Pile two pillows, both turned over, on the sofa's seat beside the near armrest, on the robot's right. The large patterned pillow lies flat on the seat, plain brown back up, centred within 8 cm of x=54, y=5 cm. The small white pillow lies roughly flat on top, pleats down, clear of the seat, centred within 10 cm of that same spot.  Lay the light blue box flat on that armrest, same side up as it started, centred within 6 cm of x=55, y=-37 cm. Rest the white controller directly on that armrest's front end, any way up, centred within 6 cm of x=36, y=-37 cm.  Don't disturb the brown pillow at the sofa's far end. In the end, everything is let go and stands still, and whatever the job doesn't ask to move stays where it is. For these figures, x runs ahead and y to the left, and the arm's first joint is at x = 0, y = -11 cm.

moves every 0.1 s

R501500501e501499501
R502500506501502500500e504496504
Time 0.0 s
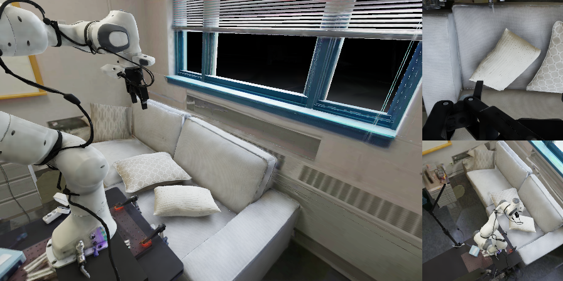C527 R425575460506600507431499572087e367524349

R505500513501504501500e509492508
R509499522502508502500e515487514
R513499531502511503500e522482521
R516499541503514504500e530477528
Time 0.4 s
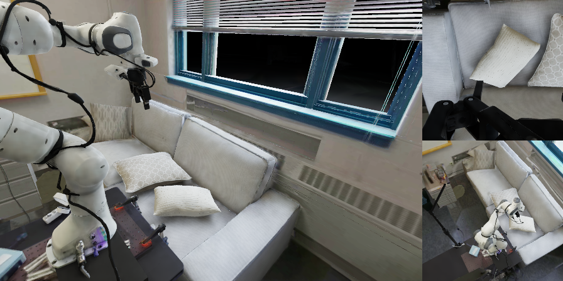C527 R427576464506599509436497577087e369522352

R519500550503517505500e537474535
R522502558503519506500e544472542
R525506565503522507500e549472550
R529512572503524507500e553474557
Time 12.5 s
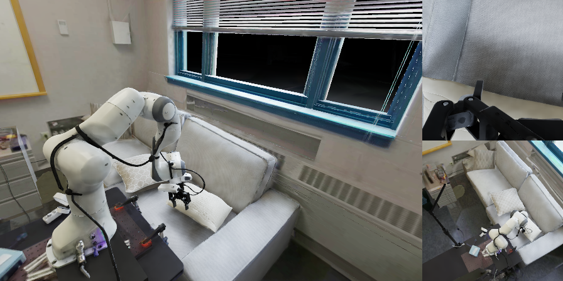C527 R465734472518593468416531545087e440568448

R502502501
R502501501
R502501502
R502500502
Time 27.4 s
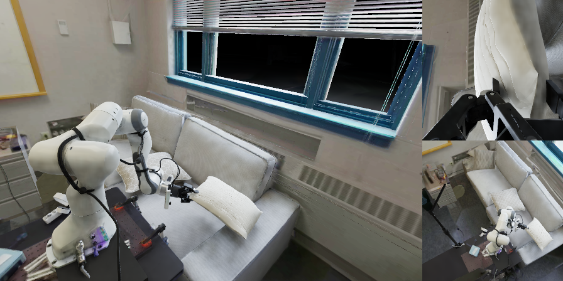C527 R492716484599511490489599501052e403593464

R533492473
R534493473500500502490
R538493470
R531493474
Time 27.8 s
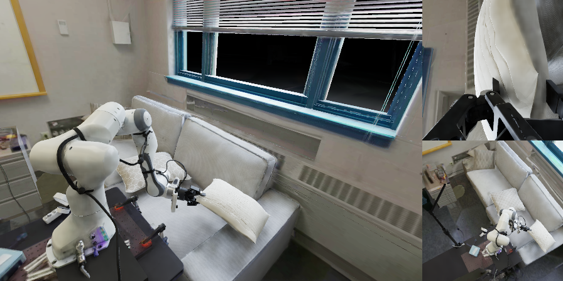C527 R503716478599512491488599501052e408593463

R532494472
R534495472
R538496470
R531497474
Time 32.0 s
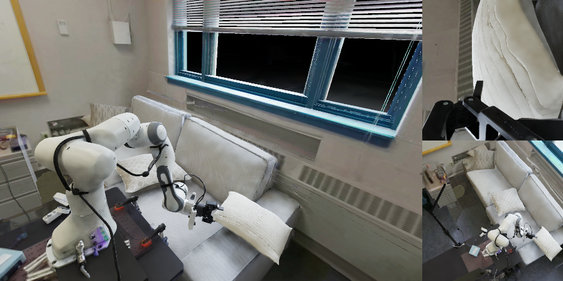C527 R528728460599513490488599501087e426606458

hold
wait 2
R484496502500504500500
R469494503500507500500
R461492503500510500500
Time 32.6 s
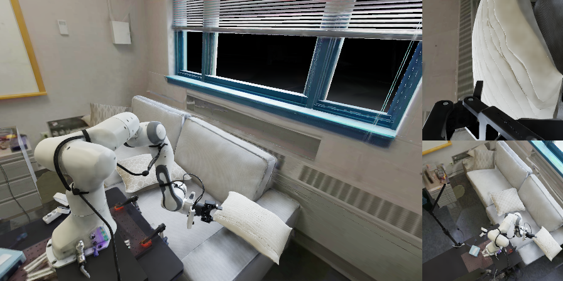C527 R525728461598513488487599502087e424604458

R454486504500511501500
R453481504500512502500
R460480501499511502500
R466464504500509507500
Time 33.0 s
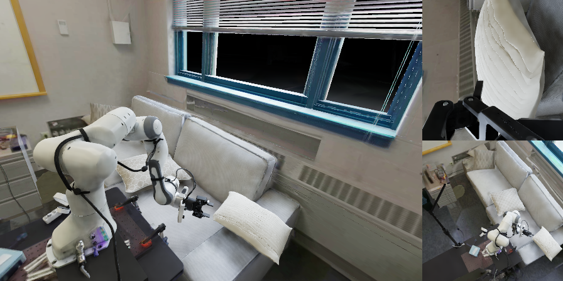C527 R512724464597515481485599504087e420597460

R470449507501507512500
R472434510502505517500
R471425513503504521500
R470419514504502524500
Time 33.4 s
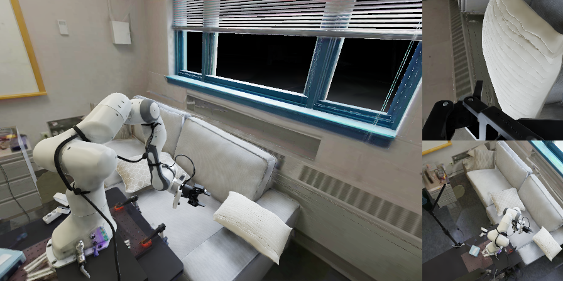C527 R506708470594528479473596507087e419575459

R469418514504501524500
R477441505503501518500
R486464497502501512500
R492486492500501507500
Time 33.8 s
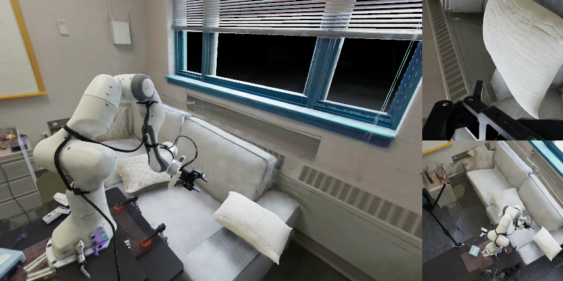C527 R500689474588543481458590510087e418551450

R496501493499501504500
R498506497499501503500
R500506501
R502504502
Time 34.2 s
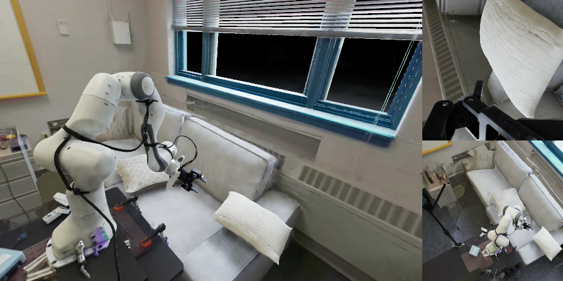C527 R498690472587545480456589510087e419549448

R504502503
R504501504
R503500504
R501500503
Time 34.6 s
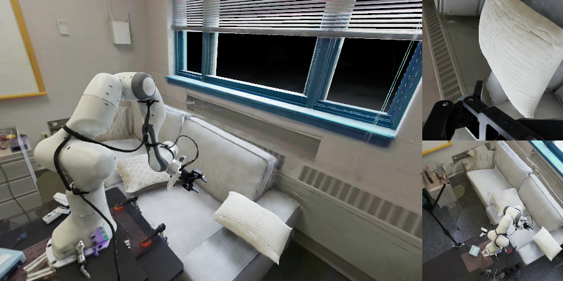C527 R499690472587546480455589510087e420549448

hold
hold
hold
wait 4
R498502501e498502502
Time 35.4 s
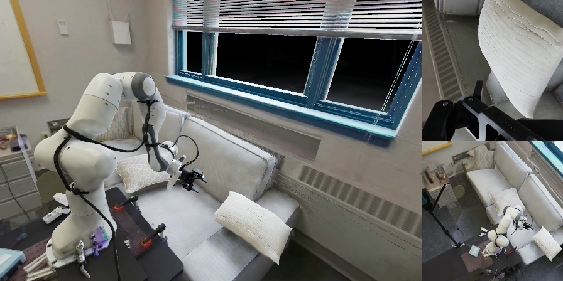C527 R499690473587546480455589510087e420549448

R493504505501502501500e496503503
R484509511503503503500e493505505
R473514519504505504500e489507508
R461519526506506506500e484509511
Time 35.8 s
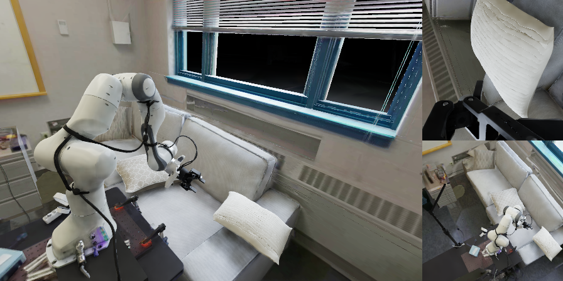C527 R494693475584550477452587515087e419550449

R449524533507507507500e479512513
R439528539509509509500e475515515
R429531543510510511500e472517516
R420534547511511513500e469519516
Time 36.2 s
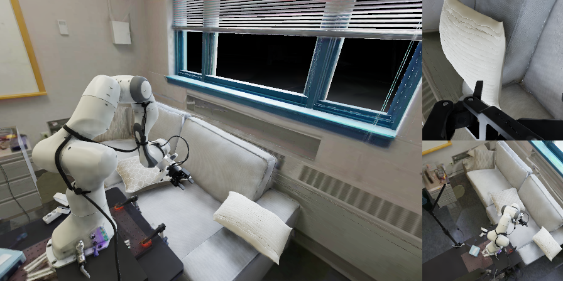C527 R474702486574562474444578529087e412554453

R411536549512512514500e467521516
R403537550512513515500e466523516
R396537550512514516500e464524515
R390536550512514517500e463525513
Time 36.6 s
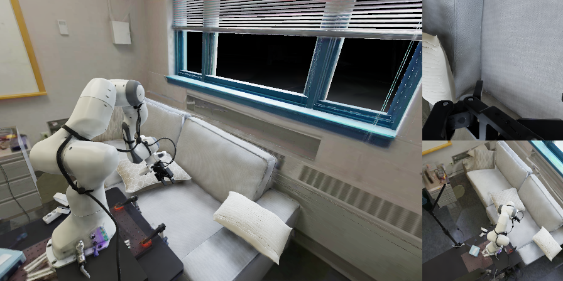C527 R442712501556578474437561547087e403559456

R386534548512514518500e462526512
R383532546512514518500e461526510
R383528542511514518500e462526508
R385525538510514518500e462526506
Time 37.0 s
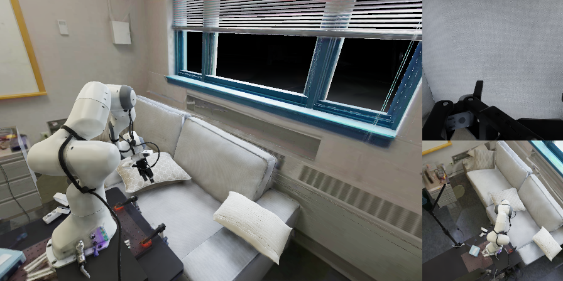C527 R404721515533592478434539565087e392565459

R389521533509514518500e464525504
R396518528508514517500e466524502
R404515523507513515500e468522501
R414512519505511513500e471521500
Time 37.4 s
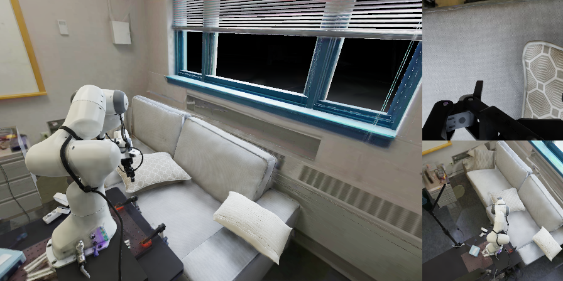C527 R371724523511598484439520577087e382570459

R426510514504510511500e474519499
R439508511503508509500e478516499
R454507507502507507500e483513499
R470507504501505504500e488510499
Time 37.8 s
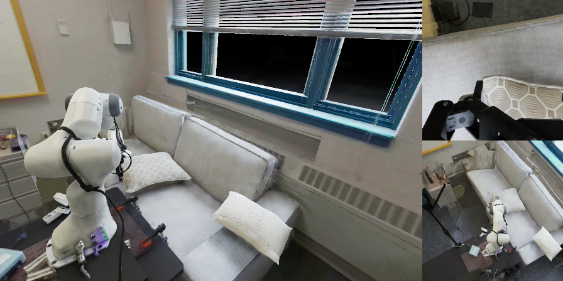C527 R352725527499599487444510583087e376574459

R485506501500502502500e493507500
R494506499
R498505497
R498504497
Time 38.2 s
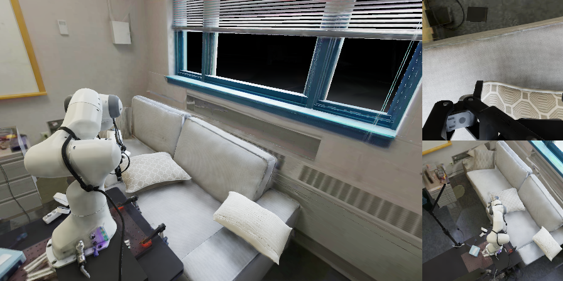C527 R349726528497599488445508583087e375575459

R499504496
R499504496
R499504496
R498503497
R499501499
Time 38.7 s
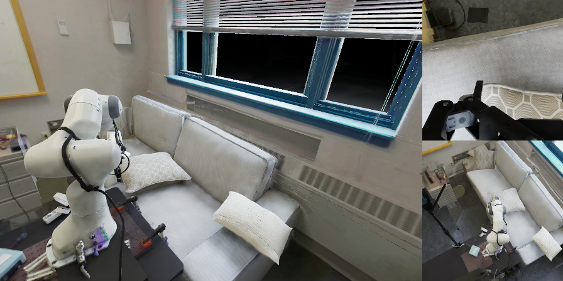C527 R349727527497599487445509583087e375576459

hold
hold
R502499500
R503499499
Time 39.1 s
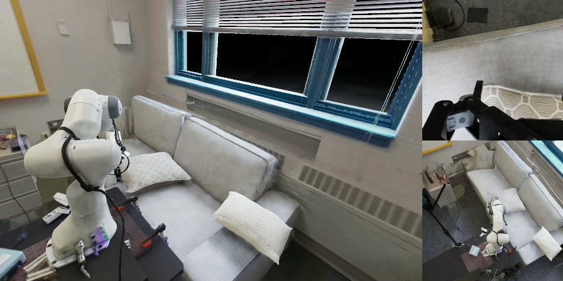C527 R348727527497599488445509583087e375576459

R502499499
R501499498
R500499498
hold
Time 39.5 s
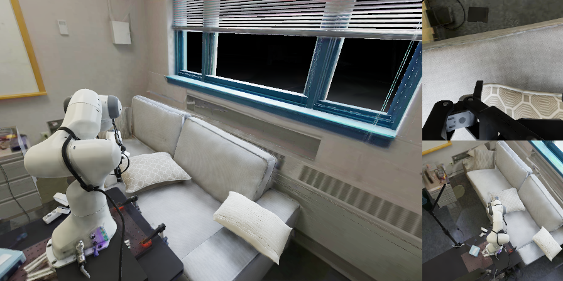C527 R349727527498599488445509583087e375576459

hold
hold
hold
hold
R500514500500501500481
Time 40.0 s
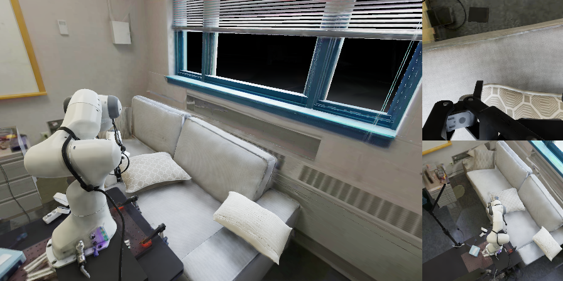C527 R349727527498599487445509583085e375576459

R499529500500501500481
R499532500500501500484
R498543501501500500475
R496548503501500500481
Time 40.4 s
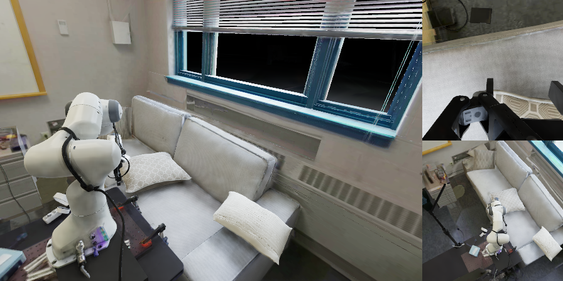C527 R349735525498599485445511583059e374582459

R496542506502500500484
R495545507503500501475
R496548508503500501480
R496541509503501501484
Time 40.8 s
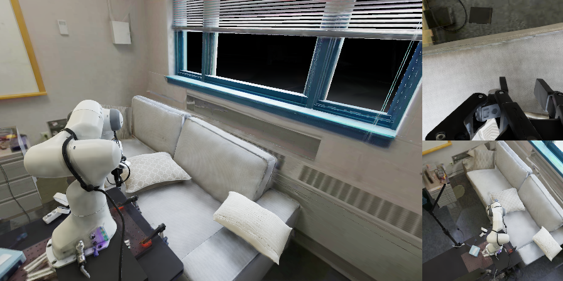C527 R349746524498599485445512583031e374593460

R499542510503500501478
R502543510503499501484
R513533511503496501487
R523524510502493501500
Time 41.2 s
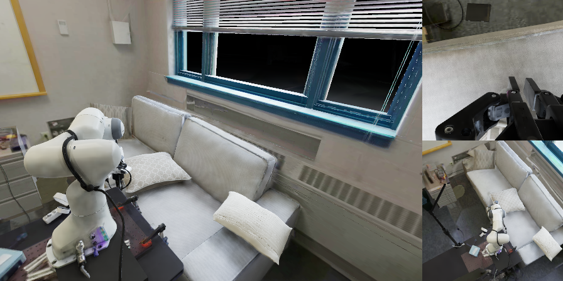C527 R350756525499599485444511582012e374603459

R532513511501491501500
R538504512501490502500
R542499511501489502500
R543498508500488502500
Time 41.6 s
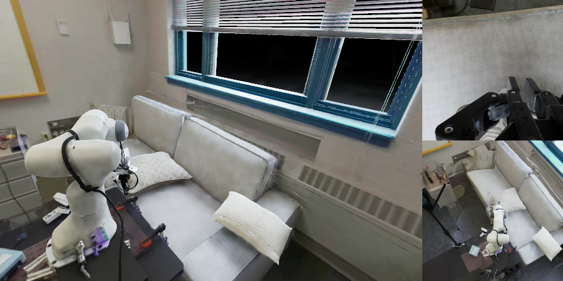C527 R360758528499599486437510577012e379605460

R543496506500488502500
R541495504499488502500
R540493501499488502500
R540492500499488502500
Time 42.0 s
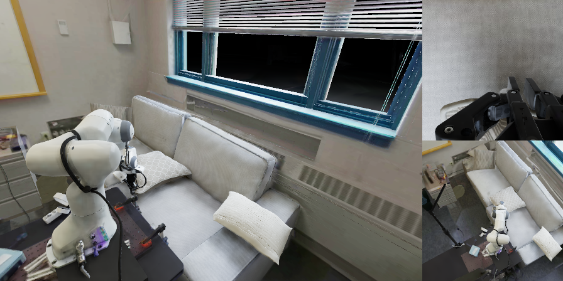C527 R370758529499599485429510569012e385605462

R544492493499488501500
R551492486500488500500
R559491479500487499500
R564491476501487499500
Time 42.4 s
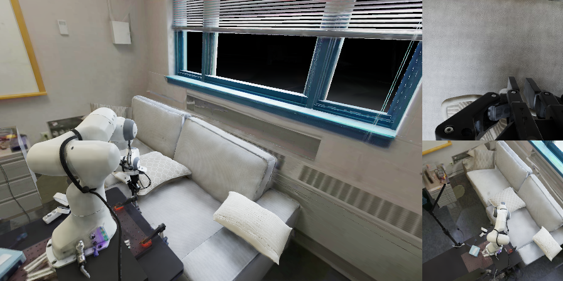C527 R376758522499598480421512561012e389602463

R567490477502487499500
R568489478503487499500
R569488481504487499500
R569487484505487499500
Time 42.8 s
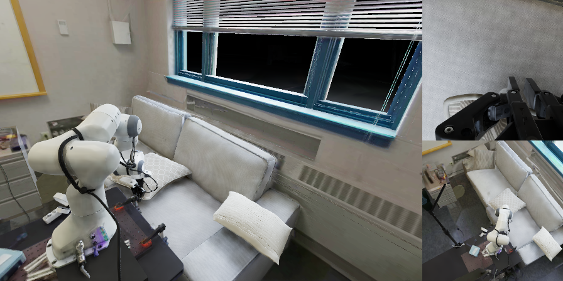C527 R388758511501597476415513551012e395597463

R569486487505486499500
R568486490506486499500
R561486490506488499500
R552485491507489499500
